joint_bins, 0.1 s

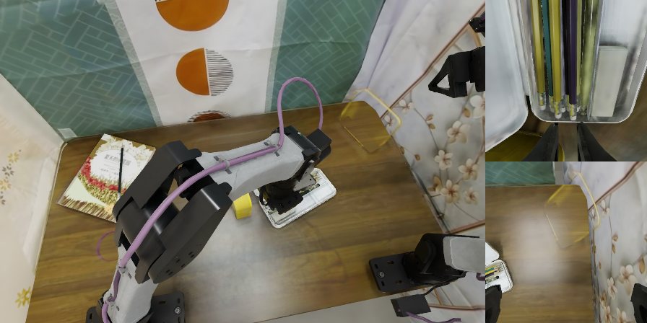R joints -13 75 92 -78 -5 -11, 283 -360 323, 48 -2 -87, -2 -100 1, 90. L joints -59 123 91 -61 -1 8, 203 -22 51, -1 6 -100, -92 -38 -1, 13. Camera 3 86 665, 47 -7 -88, -16 -99 0

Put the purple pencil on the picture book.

128 128 128 128 128 128 255 128 128 128 129 128 128 35
